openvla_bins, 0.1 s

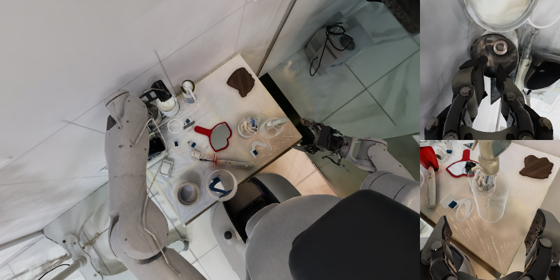R 319 -26 870, -89 -30 35, 35 -93 11, 101. L -235 -102 870, -5 -11 99, 58 81 12, 10. Camera 995, 0 -11 -99

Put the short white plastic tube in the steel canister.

128 128 128 128 128 128 211 127 128 127 128 128 128 19
